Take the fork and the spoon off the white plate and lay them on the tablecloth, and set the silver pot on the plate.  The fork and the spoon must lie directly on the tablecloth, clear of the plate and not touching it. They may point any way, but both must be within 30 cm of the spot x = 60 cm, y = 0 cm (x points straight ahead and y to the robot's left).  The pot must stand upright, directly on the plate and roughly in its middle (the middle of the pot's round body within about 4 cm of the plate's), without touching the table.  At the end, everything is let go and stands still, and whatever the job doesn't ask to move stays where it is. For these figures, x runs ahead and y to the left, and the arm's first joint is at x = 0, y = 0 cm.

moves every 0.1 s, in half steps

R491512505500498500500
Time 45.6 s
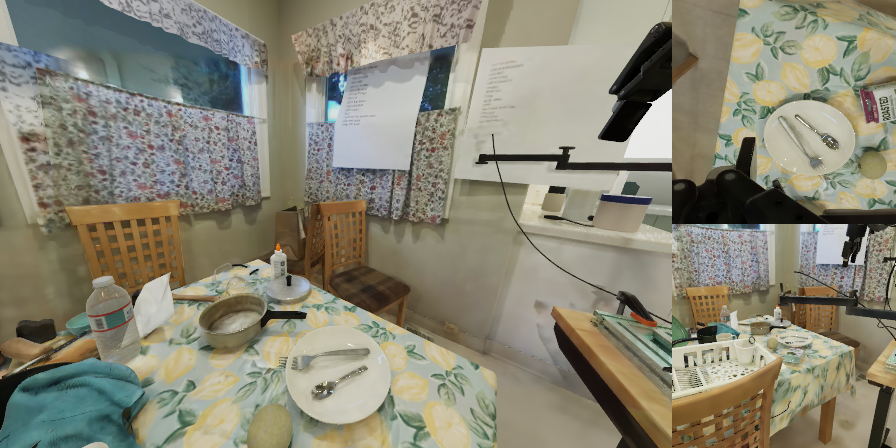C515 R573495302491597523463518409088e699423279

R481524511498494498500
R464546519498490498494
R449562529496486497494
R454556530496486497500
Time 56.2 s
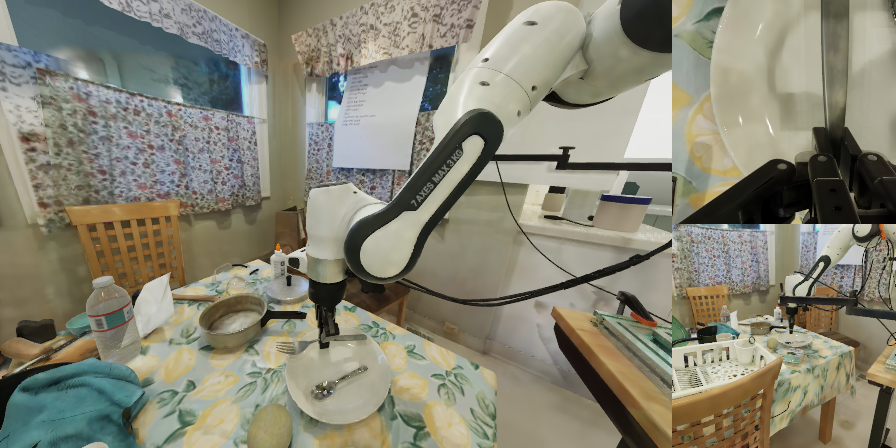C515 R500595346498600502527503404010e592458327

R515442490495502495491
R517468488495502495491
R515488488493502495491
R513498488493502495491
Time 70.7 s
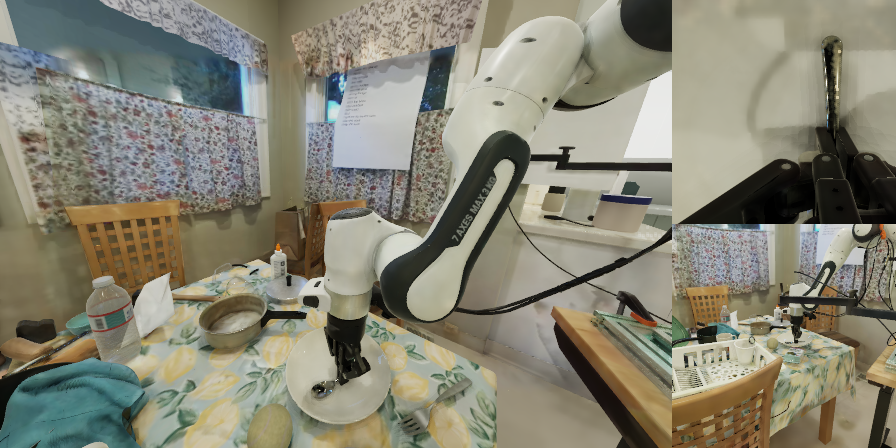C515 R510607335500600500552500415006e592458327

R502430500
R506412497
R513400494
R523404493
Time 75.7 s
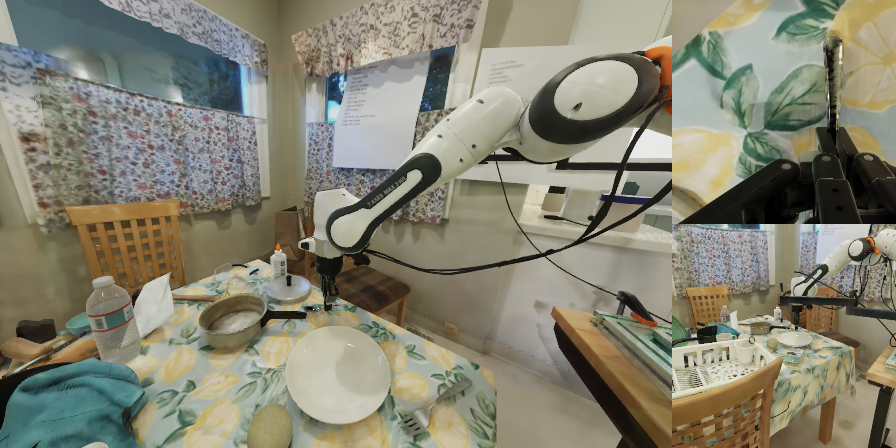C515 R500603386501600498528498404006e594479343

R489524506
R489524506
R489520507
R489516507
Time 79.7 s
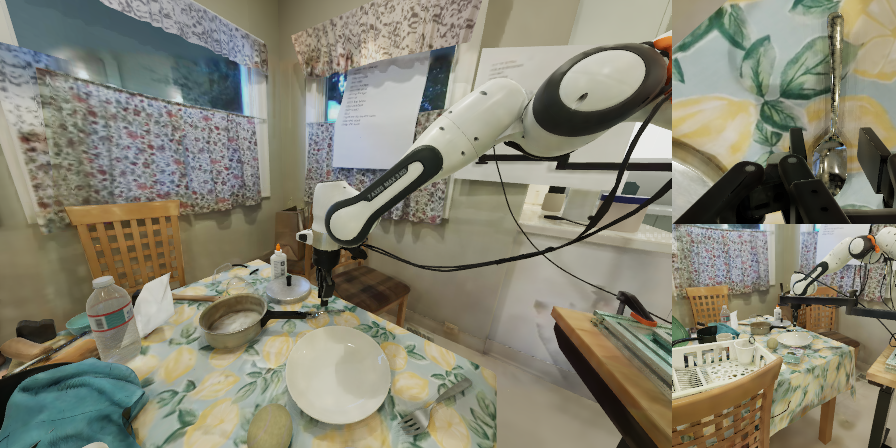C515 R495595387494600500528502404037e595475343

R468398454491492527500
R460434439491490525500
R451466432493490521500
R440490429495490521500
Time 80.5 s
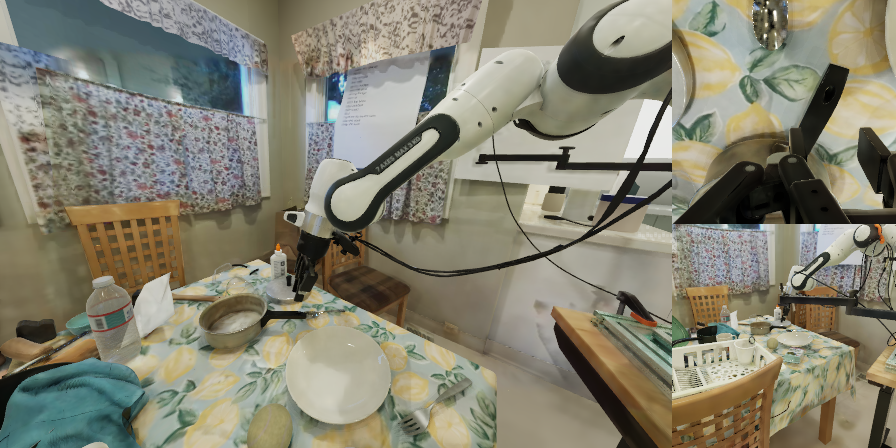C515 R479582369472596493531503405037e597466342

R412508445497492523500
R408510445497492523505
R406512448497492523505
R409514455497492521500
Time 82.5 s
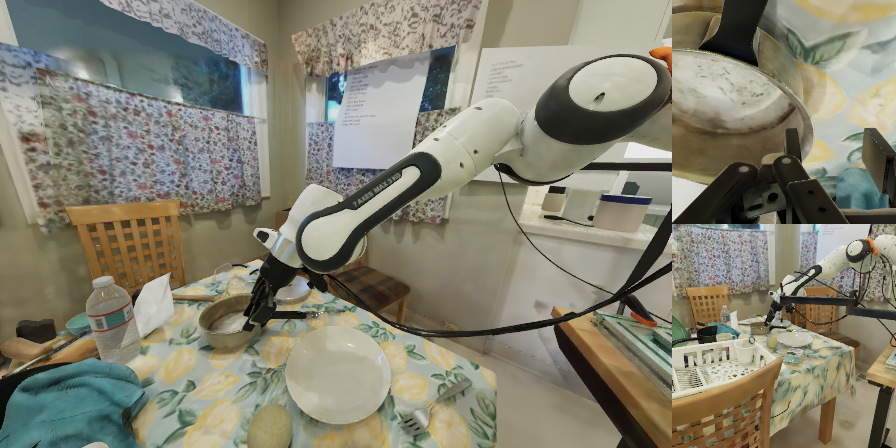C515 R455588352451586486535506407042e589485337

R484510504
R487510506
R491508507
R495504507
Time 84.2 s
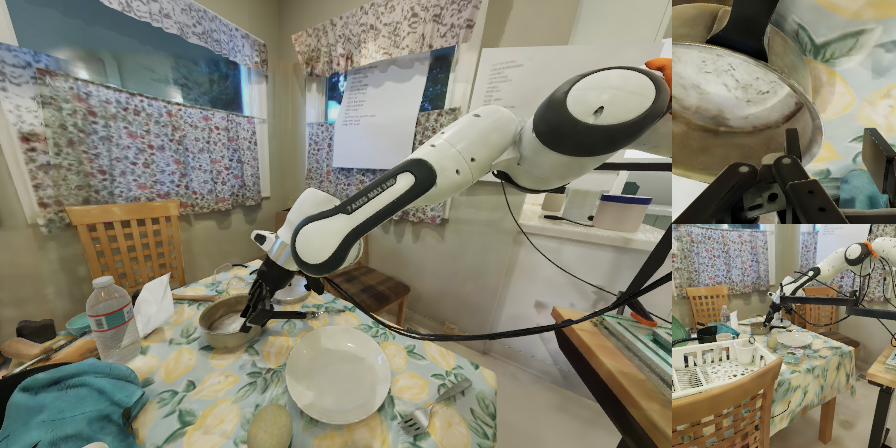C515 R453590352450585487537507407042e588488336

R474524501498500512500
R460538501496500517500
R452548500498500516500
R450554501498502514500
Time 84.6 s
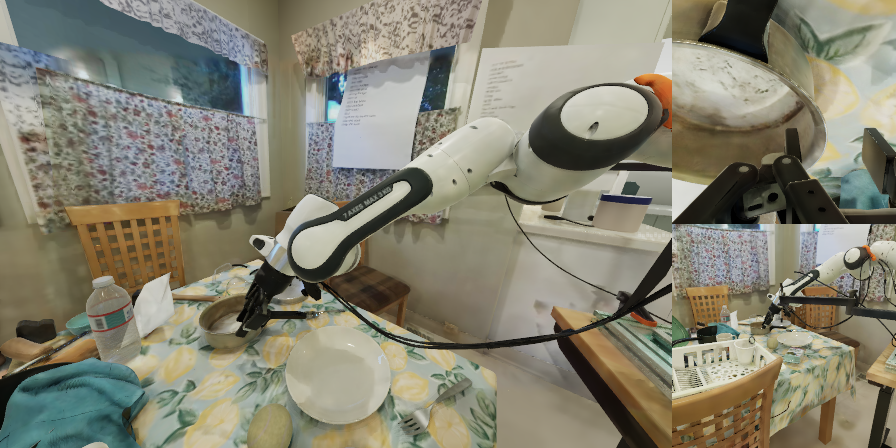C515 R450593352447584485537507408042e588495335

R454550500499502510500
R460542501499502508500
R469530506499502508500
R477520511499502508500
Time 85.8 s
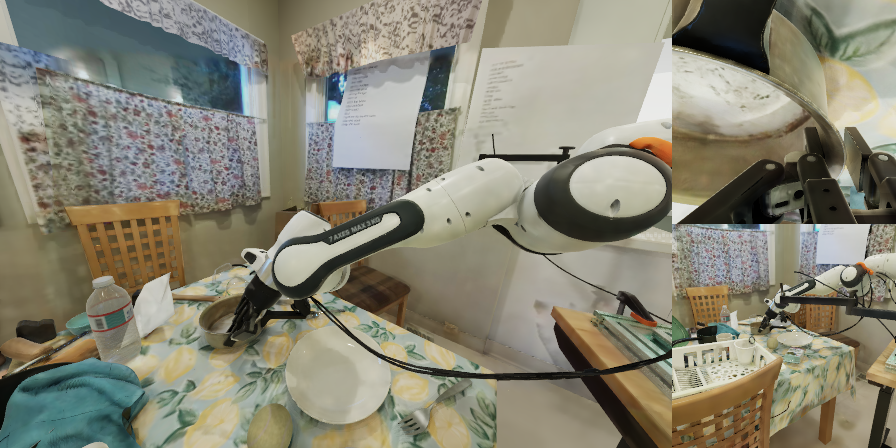C515 R444600350445582484537507408015e586513325

R499502510502502502481
R497498506502502502490
R498498502500502502495
R498498500500502502495
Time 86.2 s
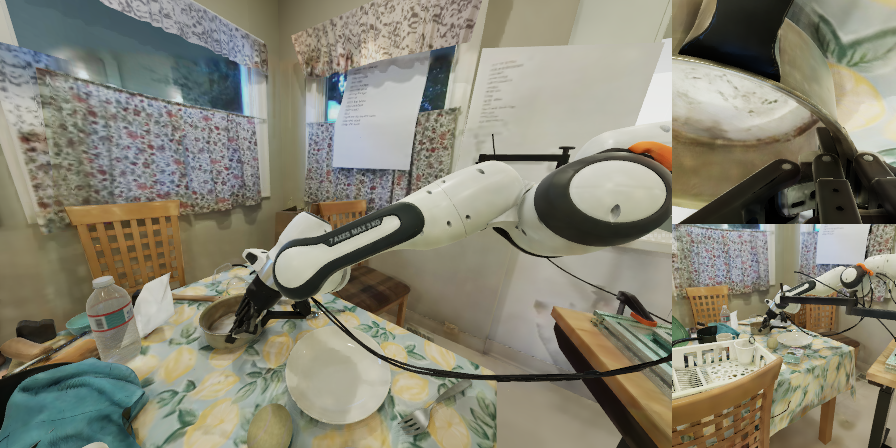C515 R444600351444582485537508407006e586514325

R498498500500500502495
hold
hold
hold
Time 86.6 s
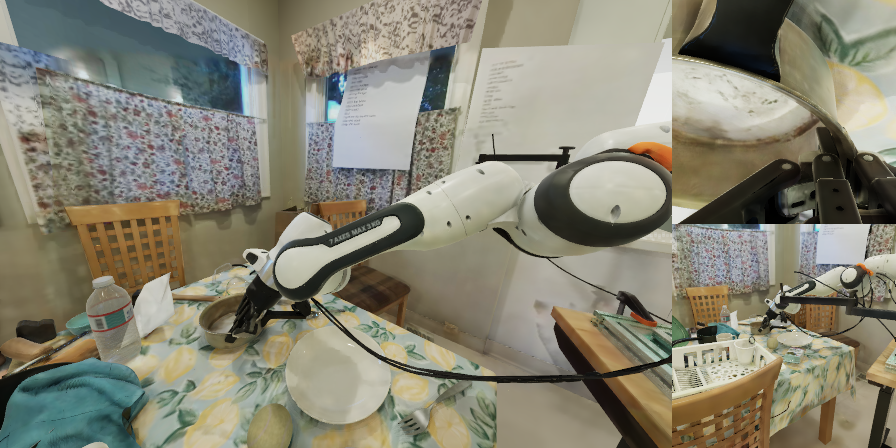C515 R444600352444581485536508407006e586514325

hold
R500480498
R502464498
R502432498
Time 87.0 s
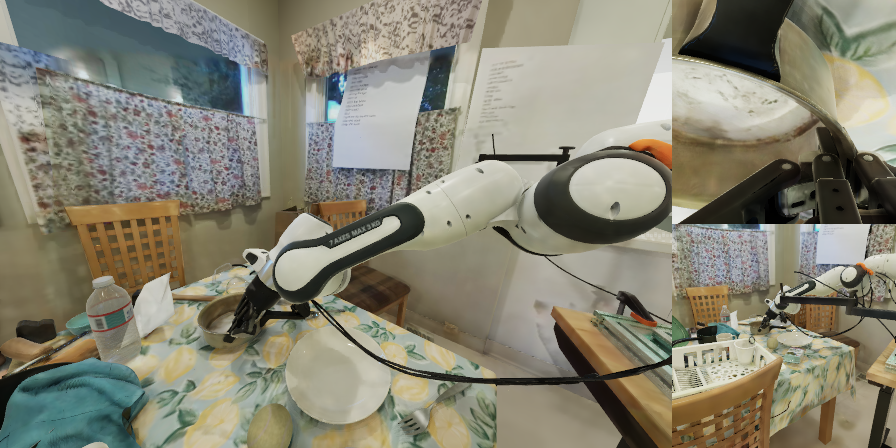C515 R443599351442580486536510407006e586512326

R506406501
R510396503497500494495
R514398502497500492495
R520430499497502490495
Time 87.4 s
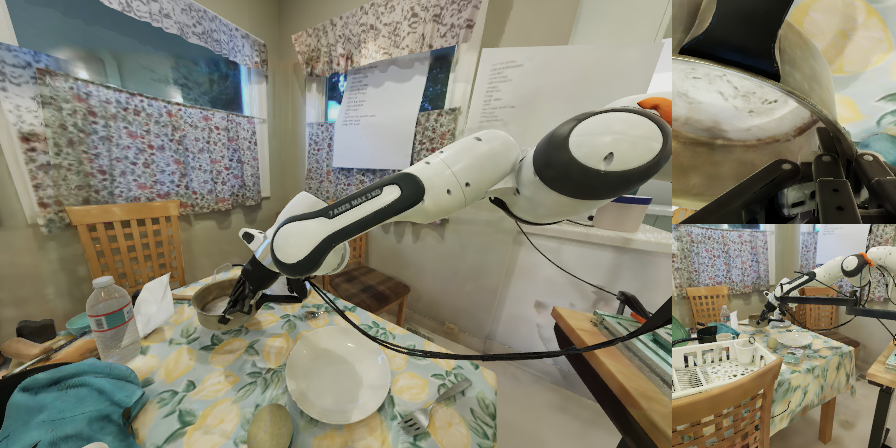C515 R441586352441579486537511408006e585501329

R522460497497502490495
R524484495497502492495
R520494495497502492495
R516494498497504494495
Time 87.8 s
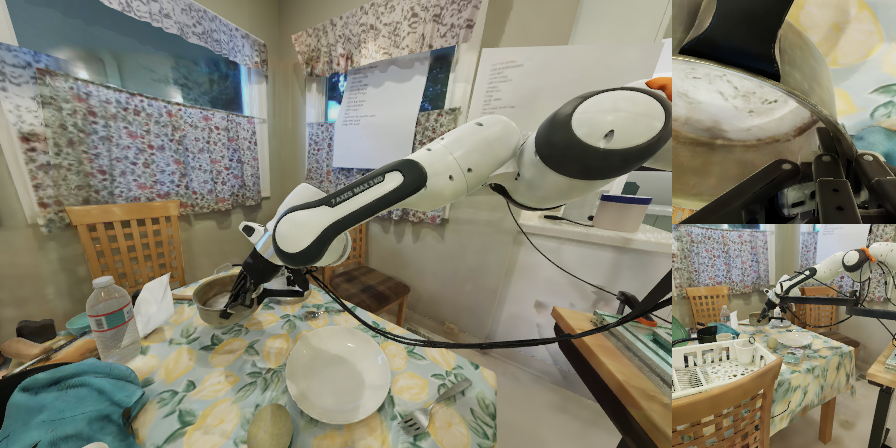C515 R443584352443581485538510408006e586495331

R512490500497504494495
R508486501
R504486499
R504492499
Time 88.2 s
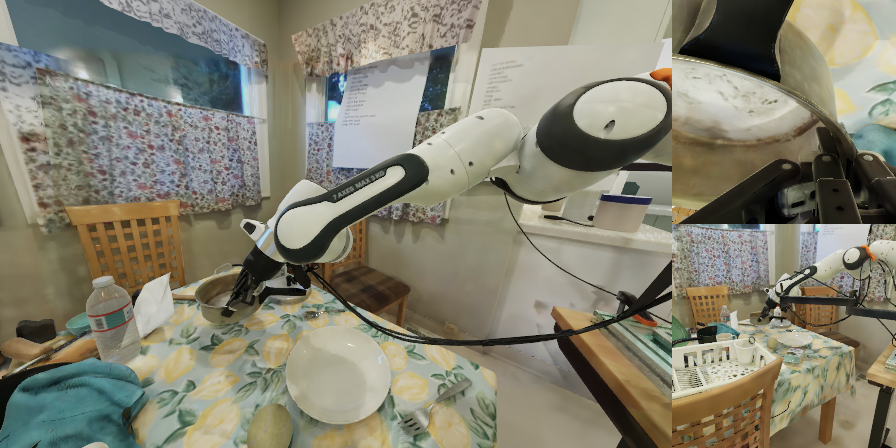C515 R444583352443581486536509407006e586493332

hold
R502504498
R500506500
R500504500
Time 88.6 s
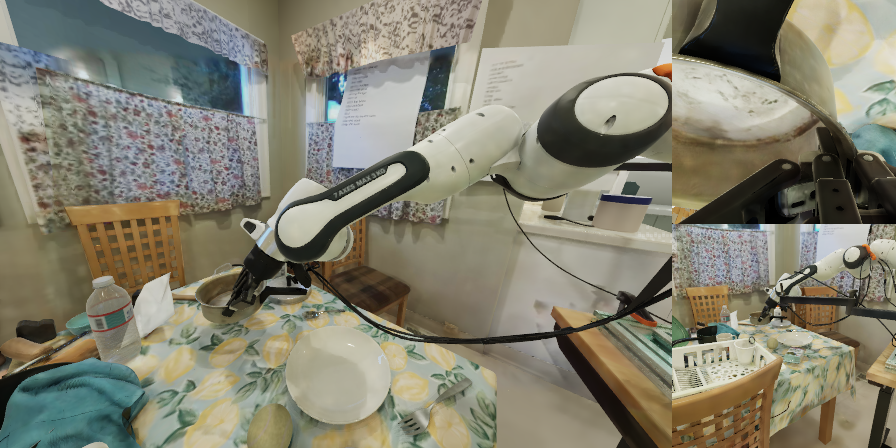C515 R444582351444581485536508407006e586492332

hold
hold
hold
hold
R496500502
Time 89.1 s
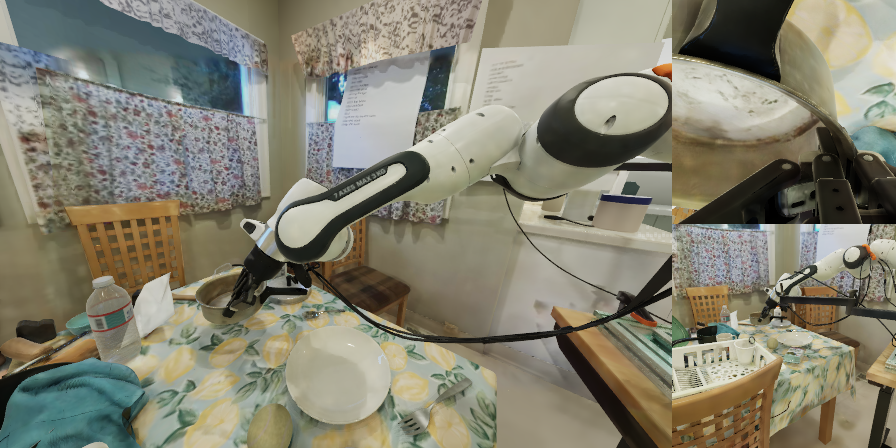C515 R444583351444582485537508407006e586492332

R496500502
R510500497
R525500491498498502495
R553502477
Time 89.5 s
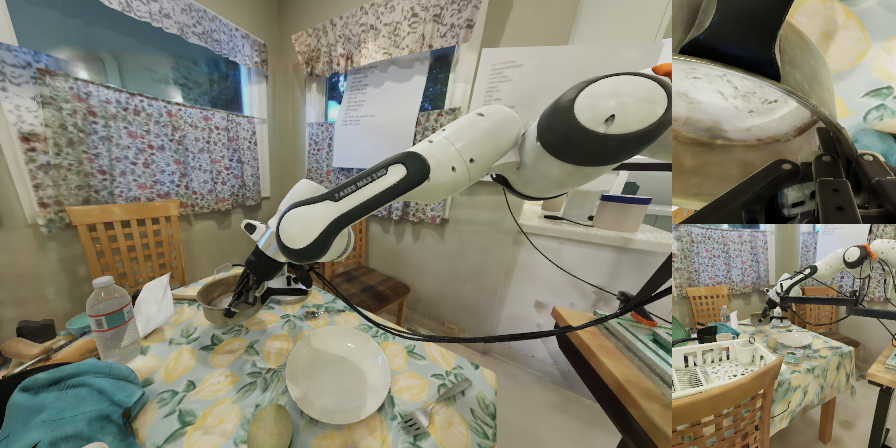C515 R445583351445582485536508407006e587490333

R576498466498496502495
R576494466500494502495
R587488458500492500495
R597484455502490502495
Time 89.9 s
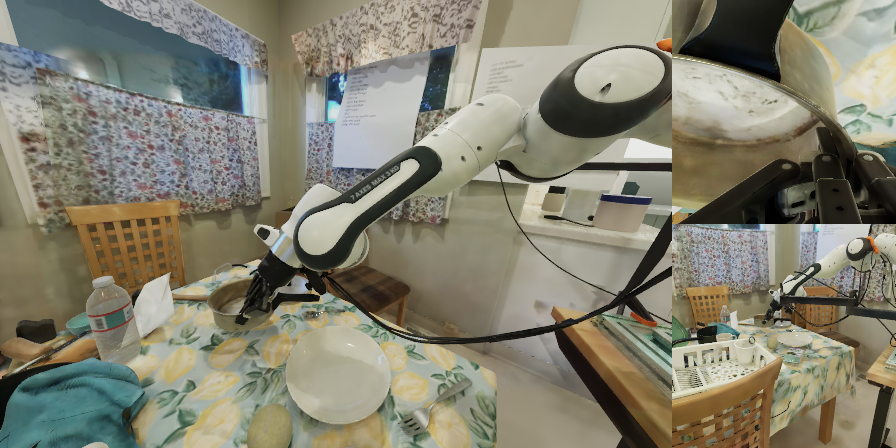C515 R454585348445582484536507407006e590482338

R605484452502488502495
R612486449502488502495
R617486451502488502495
R615486451502488502495
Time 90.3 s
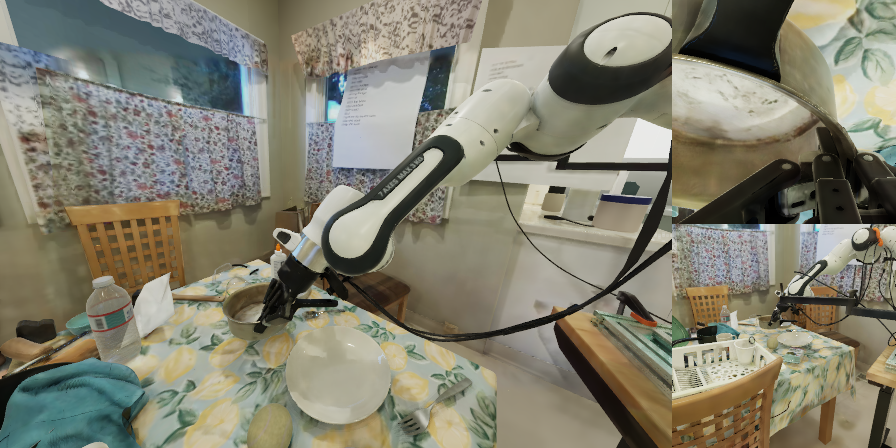C515 R465585343445582482539506408006e594473342

R617484453502488502495
R615484453504488503495
R611482453504490503495
R611482453504490503495
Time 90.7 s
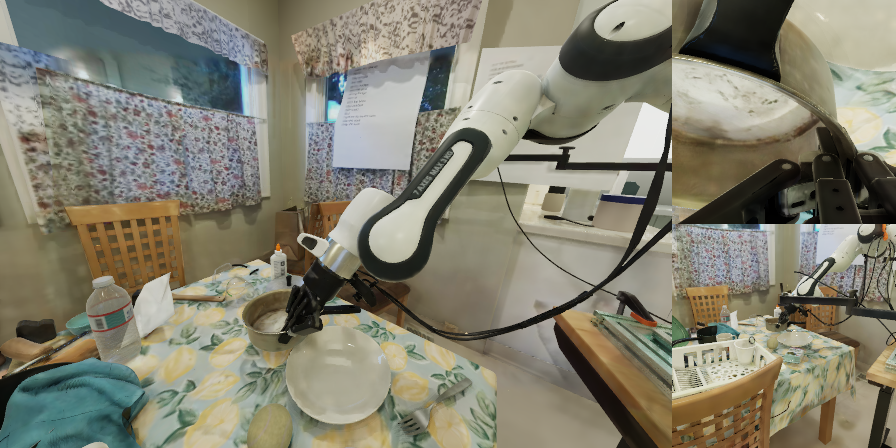C515 R481586337447582480542505409006e601464346

R611480453504490503495
R607480456505490505495
R607480458505490505495
R606480460505490505495
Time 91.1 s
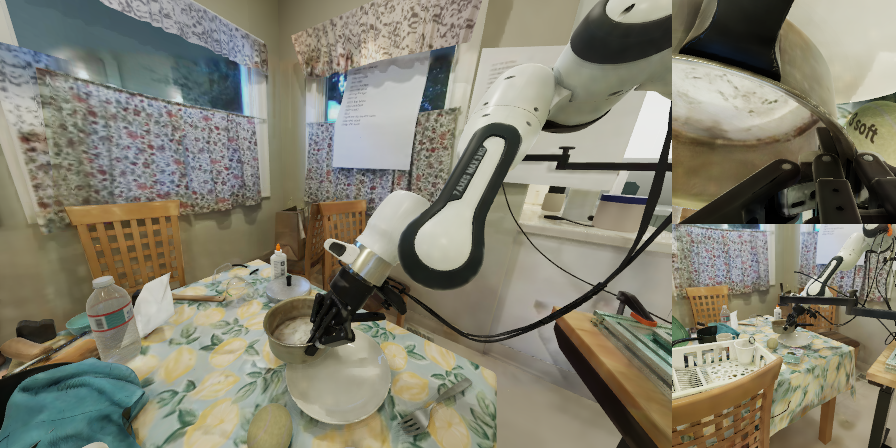C515 R495586330447582478545504411006e607459349

R604480460505490505495
R602486461505490505495
R598492463505490505495
R577492470505492505495
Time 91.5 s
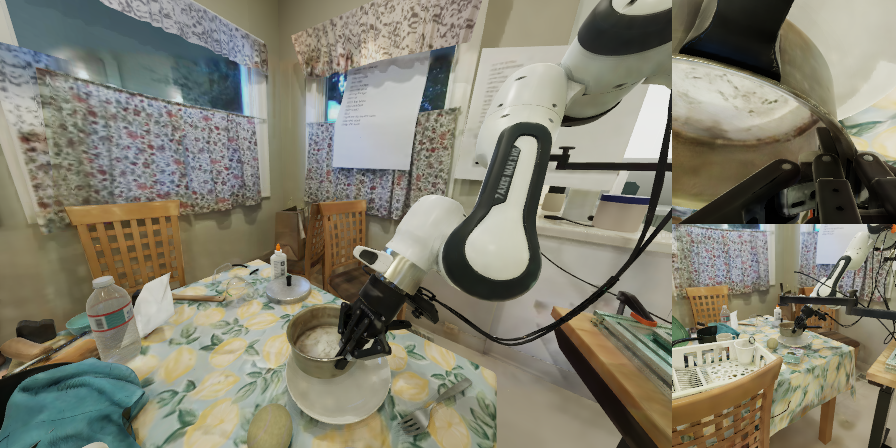C515 R509588325449582476548504412006e611455351

R554508481505494505495
R531518488505494507495
R517524494505496507495
R506530497505496507495
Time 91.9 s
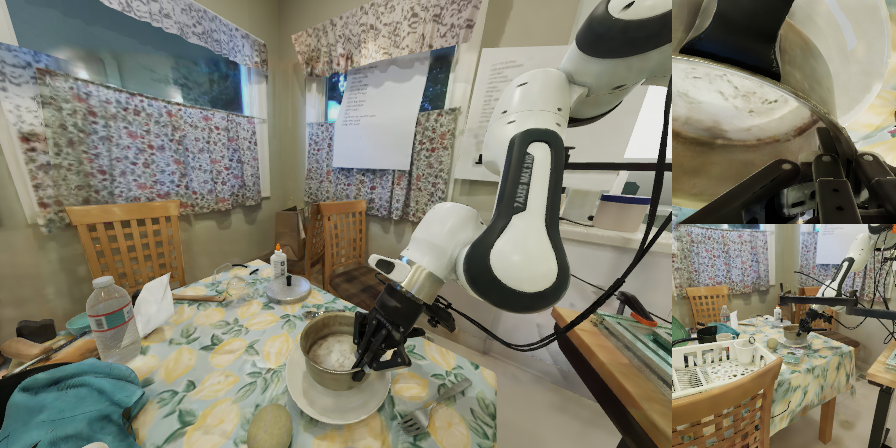C515 R515591323450583475549503413006e613456353

R500532500505496507495
R494528501505496509495
R486524502505498509495
R482520500505498509495
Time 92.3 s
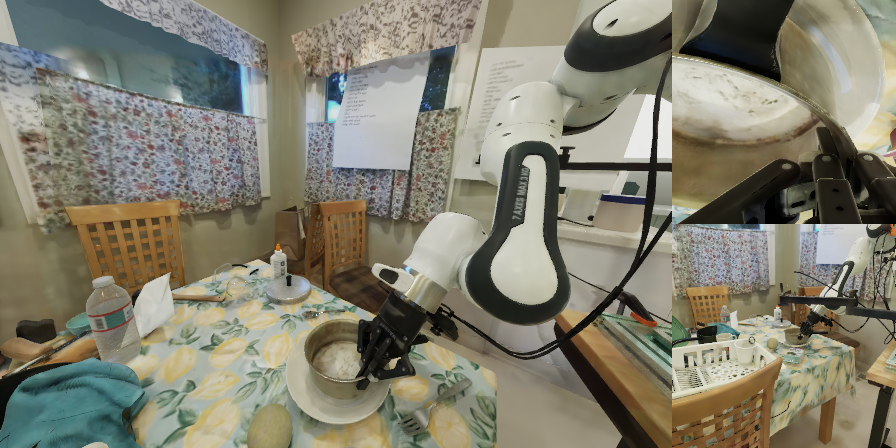C515 R517595322450583474549503413006e612459354

R480518501505498509495
R480518501505498509495
R482514502507498509495
R484512502507498507495
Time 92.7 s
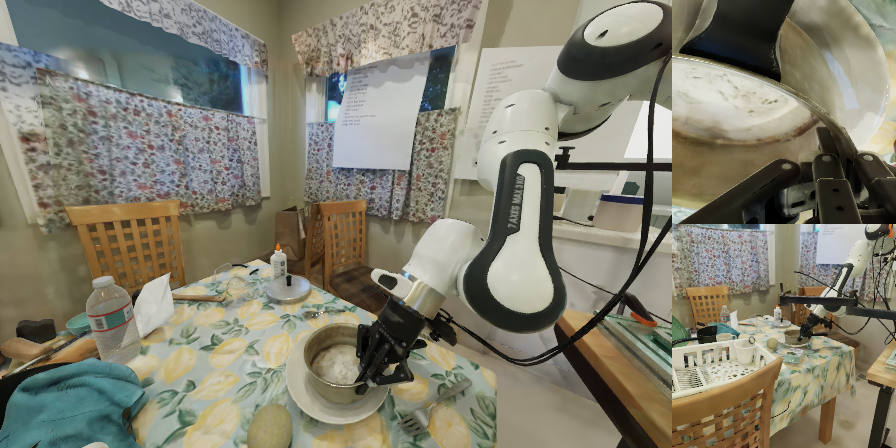C515 R517598322450582474549503413006e611461355

R484508502507496507495
R484506502505496507495
R486504502505498507495
R486504504505498507495
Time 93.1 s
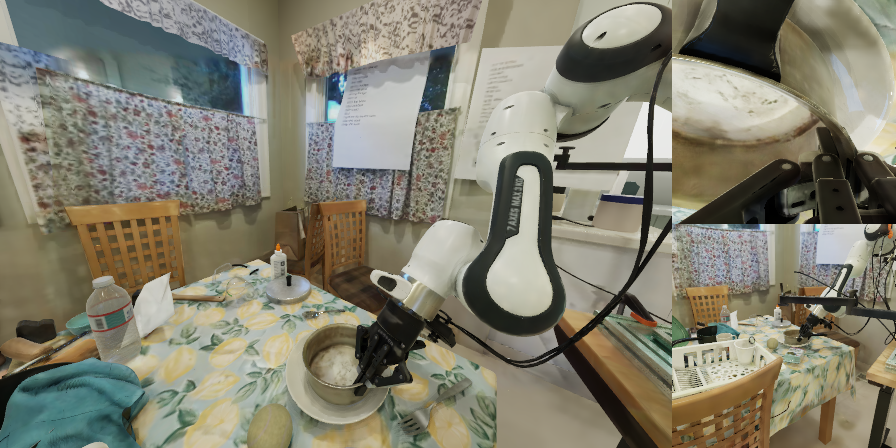C515 R516598322449582475549503413006e610462354

R488504504505498507495
R488504504505498507495
R488504502505498505495
R492502499
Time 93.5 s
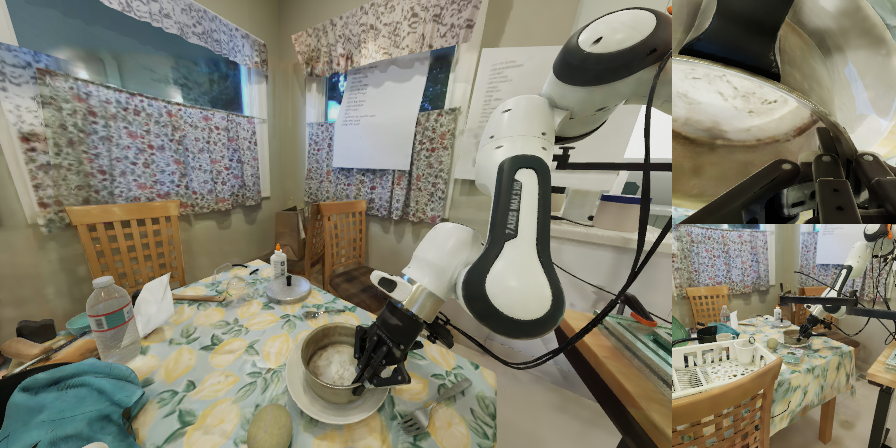C515 R515599323448582475550506414006e610463355

R494500499
hold
hold
hold
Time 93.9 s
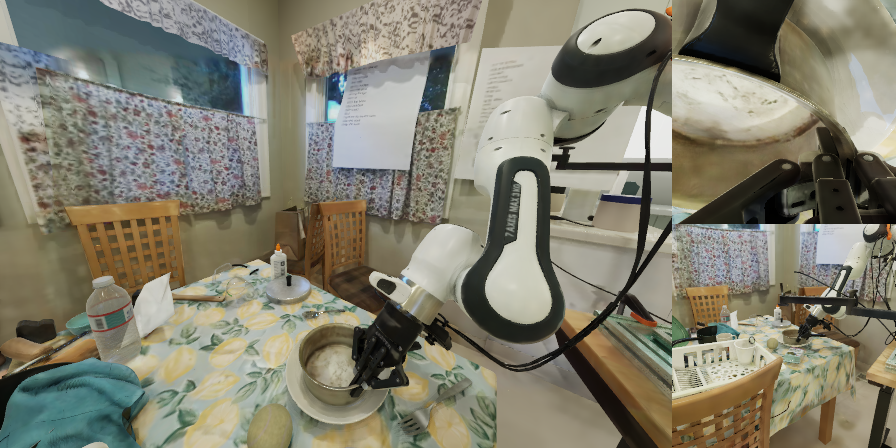C515 R514599322447581476550507414006e609464354

R502498504
R502498502
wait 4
R502498502500500500537
R502498500500500500537
R504498499500500500533
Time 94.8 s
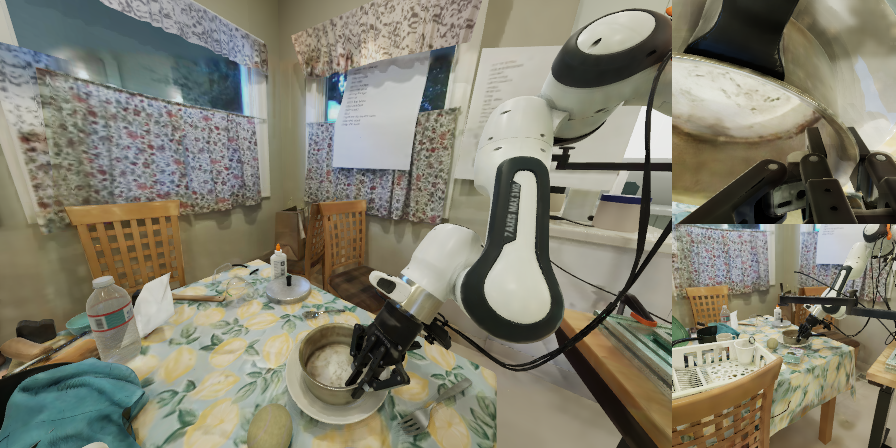C515 R514599323447581476550508414022e609464354

R504500498500500498525
R506500497498500498516
R505500495498500498507
R505500495
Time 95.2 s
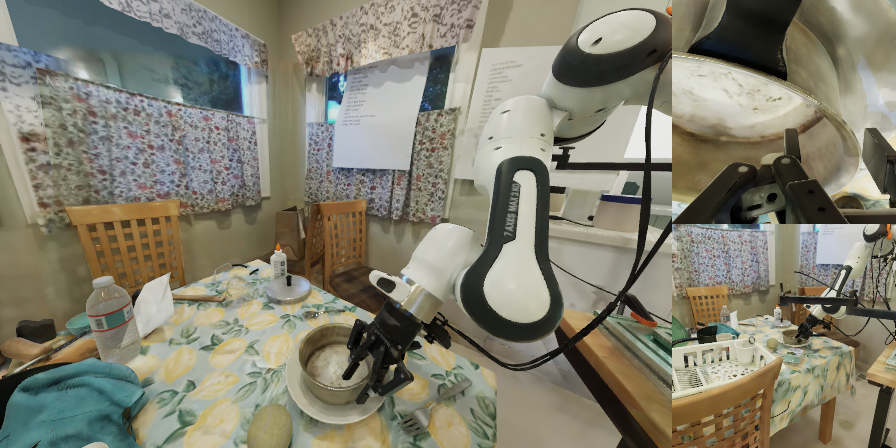C515 R514599323447581476550508414043e609464354

R505500495
R504500498
R504500498
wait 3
R506484503500500500507
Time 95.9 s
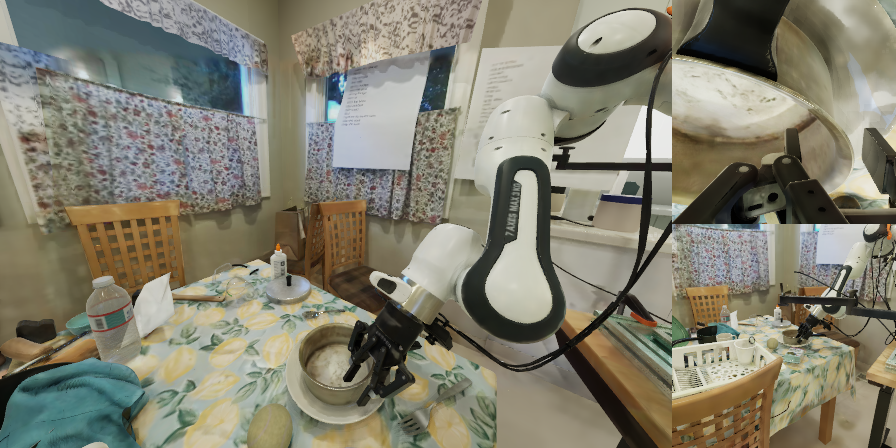C515 R515599322447581476550507414043e610463354

R511468507500500500507
R521434509500500500519
R530408514500500500515
R539384517500500498528
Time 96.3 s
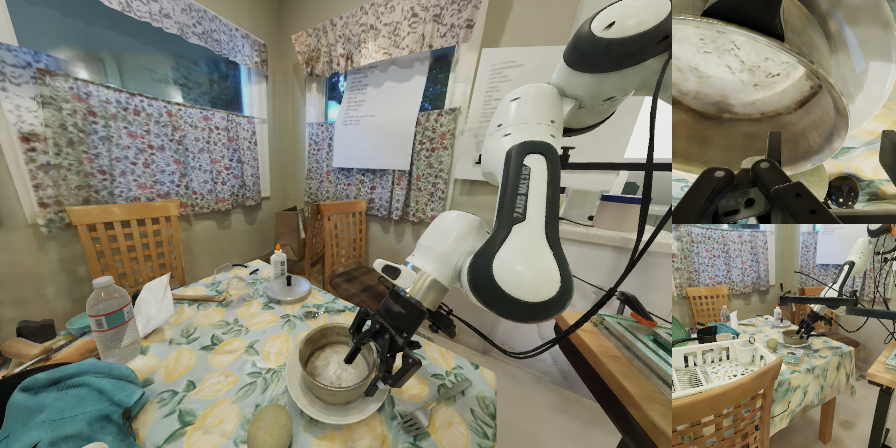C515 R515592323446581475550507414061e613459355

R547372518502500498519
R546386516501500496524
R542404513501502496518
R531440506501502496510
